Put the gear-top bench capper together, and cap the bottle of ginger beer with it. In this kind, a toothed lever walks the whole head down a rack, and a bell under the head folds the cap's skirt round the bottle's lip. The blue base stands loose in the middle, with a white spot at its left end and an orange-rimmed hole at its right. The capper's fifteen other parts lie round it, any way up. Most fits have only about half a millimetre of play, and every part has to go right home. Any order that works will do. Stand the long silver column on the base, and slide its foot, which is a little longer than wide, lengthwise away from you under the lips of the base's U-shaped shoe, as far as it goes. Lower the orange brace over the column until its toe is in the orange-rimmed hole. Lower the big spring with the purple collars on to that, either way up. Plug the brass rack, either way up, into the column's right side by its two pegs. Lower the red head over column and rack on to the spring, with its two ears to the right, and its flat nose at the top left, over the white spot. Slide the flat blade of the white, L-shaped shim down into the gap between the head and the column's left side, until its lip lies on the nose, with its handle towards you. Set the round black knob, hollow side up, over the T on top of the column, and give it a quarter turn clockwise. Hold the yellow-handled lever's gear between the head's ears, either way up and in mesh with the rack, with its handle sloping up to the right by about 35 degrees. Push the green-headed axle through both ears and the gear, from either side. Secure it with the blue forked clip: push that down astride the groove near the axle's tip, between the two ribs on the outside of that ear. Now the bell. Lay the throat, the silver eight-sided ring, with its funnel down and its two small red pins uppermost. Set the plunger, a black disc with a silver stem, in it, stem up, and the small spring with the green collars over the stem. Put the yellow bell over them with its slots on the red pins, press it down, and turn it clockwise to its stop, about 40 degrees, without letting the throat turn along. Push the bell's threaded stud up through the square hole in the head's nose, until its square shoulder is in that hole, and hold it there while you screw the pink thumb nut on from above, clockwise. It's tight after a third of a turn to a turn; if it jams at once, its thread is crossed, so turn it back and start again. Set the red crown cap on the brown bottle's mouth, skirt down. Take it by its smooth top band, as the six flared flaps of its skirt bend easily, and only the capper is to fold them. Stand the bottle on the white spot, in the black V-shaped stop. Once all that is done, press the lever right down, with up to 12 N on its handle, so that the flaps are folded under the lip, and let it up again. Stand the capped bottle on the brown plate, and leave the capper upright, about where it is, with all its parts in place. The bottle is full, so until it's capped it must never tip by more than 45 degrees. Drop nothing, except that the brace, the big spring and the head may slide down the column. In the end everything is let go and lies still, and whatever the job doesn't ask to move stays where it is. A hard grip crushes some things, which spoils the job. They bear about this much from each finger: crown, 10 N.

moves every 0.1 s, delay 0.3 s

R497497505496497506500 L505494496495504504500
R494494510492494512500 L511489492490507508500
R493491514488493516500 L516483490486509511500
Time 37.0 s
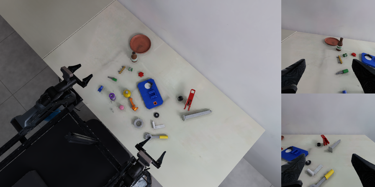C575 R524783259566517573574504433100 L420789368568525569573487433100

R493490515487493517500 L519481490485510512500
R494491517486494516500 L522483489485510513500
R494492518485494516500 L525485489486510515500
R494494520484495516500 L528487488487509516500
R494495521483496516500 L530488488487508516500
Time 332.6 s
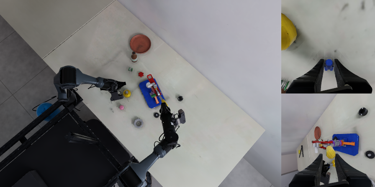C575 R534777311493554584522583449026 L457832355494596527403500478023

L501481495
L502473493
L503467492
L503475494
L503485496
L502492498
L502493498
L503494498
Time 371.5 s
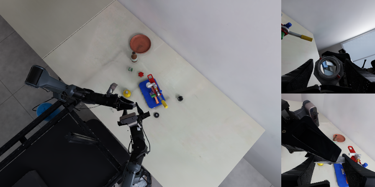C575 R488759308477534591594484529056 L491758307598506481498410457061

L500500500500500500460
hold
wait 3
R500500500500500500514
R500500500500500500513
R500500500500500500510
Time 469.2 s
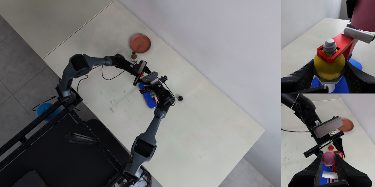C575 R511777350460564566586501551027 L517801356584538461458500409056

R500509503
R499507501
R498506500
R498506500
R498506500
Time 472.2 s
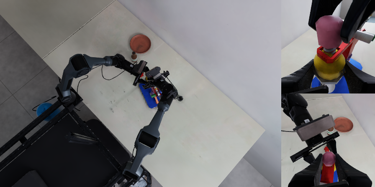C575 R514781358459566563584501554027 L517801356584538461458500409056

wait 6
R499501499
R498501499
hold
hold
R499497501
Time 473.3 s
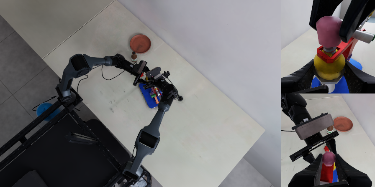C575 R515782357459566563585502553027 L517801356584538461458500409056

R499497501
R499497501
R499497501
R500498501
hold
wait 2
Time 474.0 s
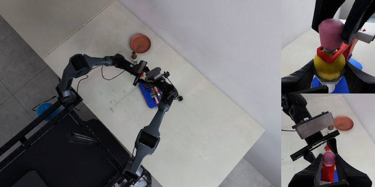C575 R514782357459566563585503553027 L517801356584538461458500409056

hold
hold
hold
hold
hold
R501500501
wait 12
R500503501500500500505
R501504501
R501506500
R500507500
R499507499499508500500
R498508499498515501500
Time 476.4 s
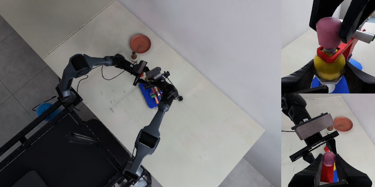C575 R515782358459565564585502553027 L517801356584538461458500409056

R499506499499521501500
R500505498499522501500
R500505497499515500500
R500504497498507499500
R500504497498502499500
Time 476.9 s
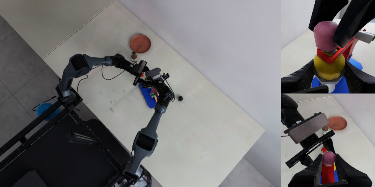C575 R515783358470565570592502538027 L517801356584538461458500409056

R499504496
R500504496
R500504496
R499504497
R499504497
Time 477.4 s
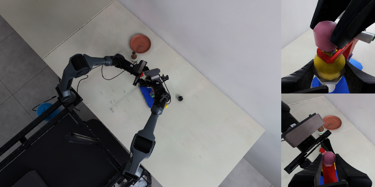C575 R515783359476565573596503529027 L517801356584538461458500409056

R500504497
R500504498
R500503499
hold
hold
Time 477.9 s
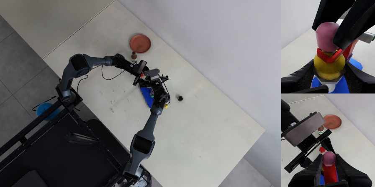C575 R515783358477565572596502529027 L517801356584538461458500409056

hold
R499501500500507501500
R499501500500513501500
R501501500500519500500
R501500501500520500500
R501500501500521500500
R501500501501521500500
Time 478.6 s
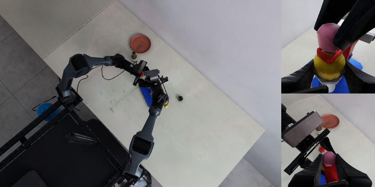C575 R515784358483565574598503520027 L517801356584538461458500409056

R501500501501521500500
R501500501501520500500
R500500501501514501500
R500500501501507501500
hold
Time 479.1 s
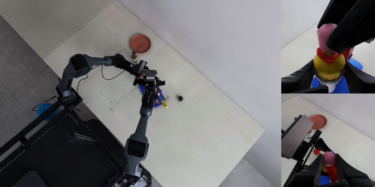C575 R515784358506566575600501491027 L517801356584538461458500409056

hold
hold
R500500501501500500514
R500500501500500500508
hold
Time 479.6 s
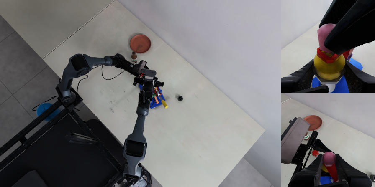C575 R515784358512566574598502482027 L517801356584538461458500409056

R500497502
R501497502
R501497502
R501497502
R501498502501493500500
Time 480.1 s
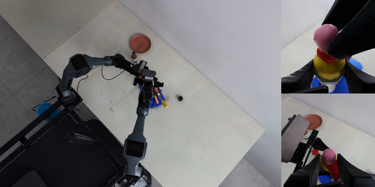C575 R515785357512567574598502482035 L517801356584538461458500409056

R502499502500485500500
R501501501499479499500
R502501501498478500500
R499501501498477500500
R497501501499477500500
R497501500499476499500
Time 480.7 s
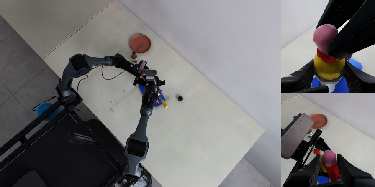C575 R515785358501567574600501498035 L517801356584538461458500409056

R497500500499476500500
R496500499498476500500
R496500498498476500500
R495500498499476500500
R495500497499476500500
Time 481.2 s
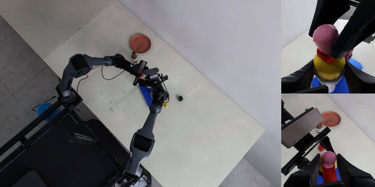C575 R515786359478569569595501530035 L517801356584538461458500409056

R496499497499484501500
R497498497500491501500
R498497498500496502488
R498497499501498502488
R498497498501499502494
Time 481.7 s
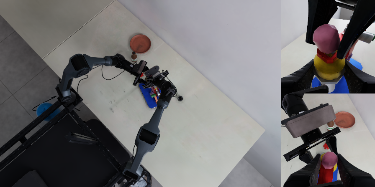C575 R514787359460571558583501555035 L517801356584538461458500409056

R499497499501499502494
R498498498500499502494
R498499499500507501504
R499500501500516500500
R500500501500522500500
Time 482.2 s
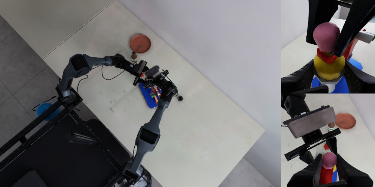C575 R514786359459570559582501557029 L517801356584538461458500409056

R501500502500525500500
R501500502500525500500
R501500501500525500500
R501499501501525499500
R501499501501524499500
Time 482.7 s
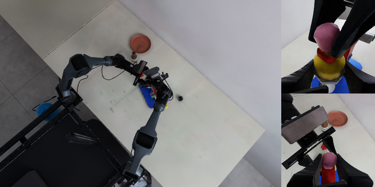C575 R515786359473570566593502536029 L517801356584538461458500409056

R501498501501524499500
R501498501501525500500
R500499501501517500500
R500498501502508499500
R499498501502502498500
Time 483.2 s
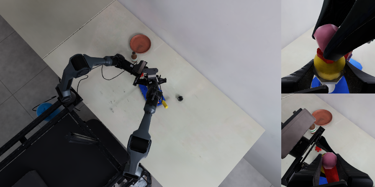C575 R515786359497571571600502502029 L517801356584538461458500409056

R499498501
R499498501
R499498501
R499498501
R499498501
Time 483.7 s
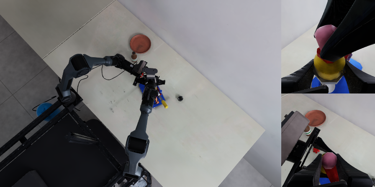C575 R516787359505571571600502491029 L517801356584538461458500409056

R499498501
R499498501
hold
R499498501
hold
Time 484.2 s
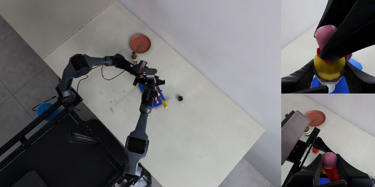C575 R516787359506570571600501491029 L517801356584538461458500409056

R499499501500500500514
R499499501500500500506
hold
R503499500
R503499500
R502499500
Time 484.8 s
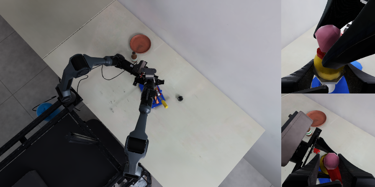C575 R514787359505570571600501492037 L517801356584538461458500409056

hold
R502499500500493500500
R502500499500486500500
R501501499500481500500
R499504499499479501500
R497506499498478501500
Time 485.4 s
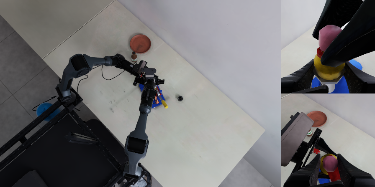C575 R515786360503570572600500495035 L517801356584538461458500409056

R496506498498478501500
R495505498498478501500
R496505498498478501500
R496505498498477501500
R495505497498477501500
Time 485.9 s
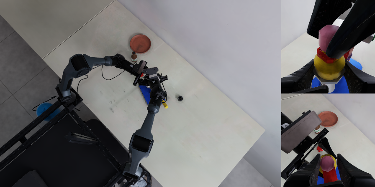C575 R515785360483569570597500524035 L517801356584538461458500409056

R495505496498477502500
R496505496499477502500
R496504496499484502500
R497504496499491502500
R497504497499496503488
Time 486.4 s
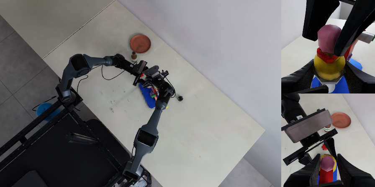C575 R514785359464570561586499552035 L517801356584538461458500409056

R497503498499498503488
R498503499499499503494
R499503499499499502495
R499503499499499502495
R499503500500506501505
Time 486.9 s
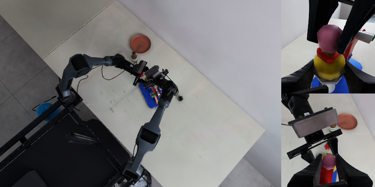C575 R514785359458570557580500560028 L517801356584538461458500409056

R499503501500513501500
R499503501500519501500
R501503501499522501500
R501503501499523500500
R501503501499523499500
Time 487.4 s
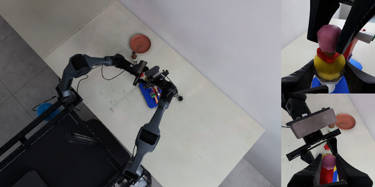C575 R514785359460569560584501554028 L517801356584538461458500409056

R501503501500522499500
R501503500500522499500
R502503500500522500500
R502503500500522500500
R502503500500522499500
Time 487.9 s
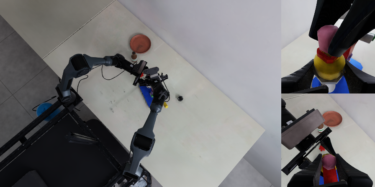C575 R515785359480569569597502526028 L517801356584538461458500409056

R501502499500522499500
R500502499500515499500
R500502499501507499500
R499502499
R498502499
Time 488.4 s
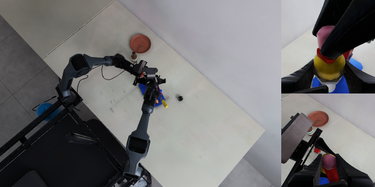C575 R515785360502570571600502495028 L517801356584538461458500409056

R498502499
R498502499
R499502499
R500502499
R500502499
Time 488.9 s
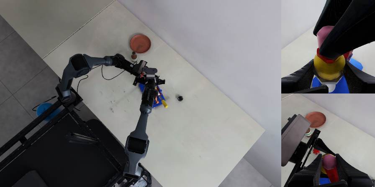C575 R516785360505569572600502491028 L517801356584538461458500409056

R500502499
hold
hold
hold
hold
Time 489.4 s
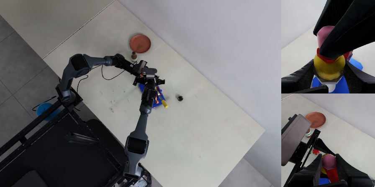C575 R515785360505569572600501492028 L517801356584538461458500409056

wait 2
R499502500499500500514
R499502500499500500507
hold
R500497501
R500495502
R500495502
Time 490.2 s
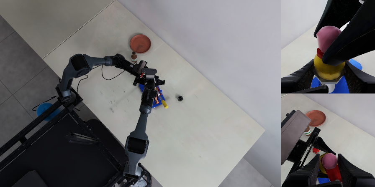C575 R515787359505570571600501492037 L517801356584538461458500409056

R500496502
R501496502501493500500
R501496501501486500500
R500496501501480500500
R501496501501479501500
R500497501501485500500
R499497501501492500500
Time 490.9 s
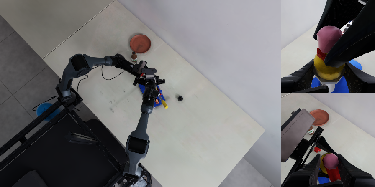C575 R515787359499571571600501501036 L517801356584538461458500409056

R499497501501497501487
R501497501501499501487
R502497501501500501494
R500497501
R500498501
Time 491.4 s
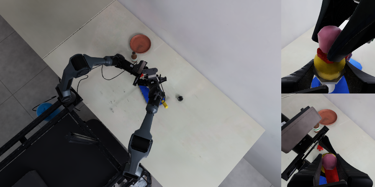C575 R514786359487570570599501517028 L517801356584538461458500409056

R500498501
R500498501500507500506
R500498501500513500500
R501498501501518500500
R502497500502519499500
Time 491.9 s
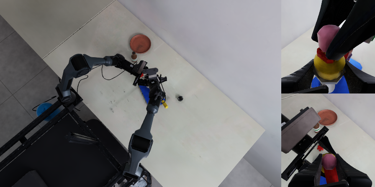C575 R515786359487570570599502516027 L517801356584538461458500409056

R502497500502520499500
R501497500502520499500
R501497500502514499500
R501496500502507499500
R500496500502502498500
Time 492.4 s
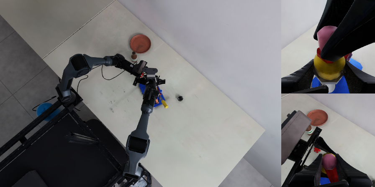C575 R515787359503571570600503492027 L517801356584538461458500409056

R499496500
R500496500
R500496500
R500497500
R500497500
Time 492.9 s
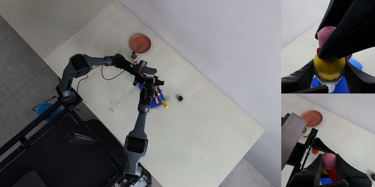C575 R516787359510571569599502483027 L517801356584538461458500409056

hold
hold
hold
hold
hold
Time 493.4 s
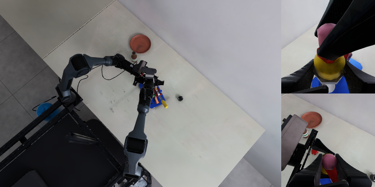C575 R516786359511570571599501483027 L517801356584538461458500409056

hold
R500500499
R500498499
R500499499500492500500
R500500499500485500500
R499500499499479500500
R499501499499477501500
R498501500499476501500
R496502501499476501500
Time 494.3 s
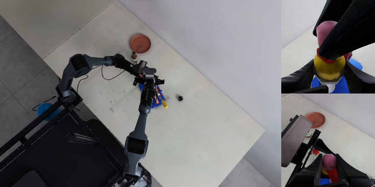C575 R515785359505569572600500493027 L517801356584538461458500409056

R496503501499476500500
R495502500499475500500
R495502500499475501500
R495501499499475501500
R495501498499475502500
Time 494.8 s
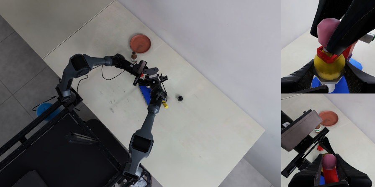C575 R515785359482570569597500525027 L517801356584538461458500409056

R494501498499475502500
R495501498500482502500
R495501498500490502500
R496501499500495502500
R497500500500497503500
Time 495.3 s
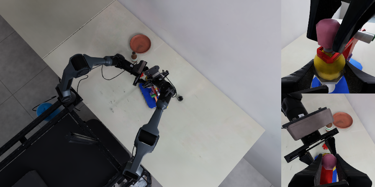C575 R514785359462571560584500554027 L517801356584538461458500409056

R498500500500498503500
R498500500500498503500
hold
hold
hold
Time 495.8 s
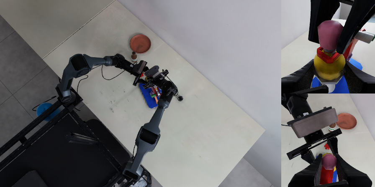C575 R514785359458570558581501558027 L517801356584538461458500409056

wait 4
R500501500
R500502500
R500503501
R500504500
R500505500
R499505499
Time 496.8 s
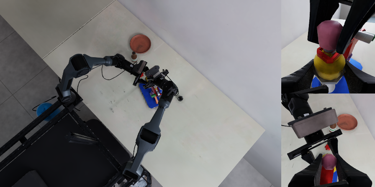C575 R514785359457569557581501559027 L517801356584538461458500409056

R499505499
R500504499
R500504499
R500504500
R499504500
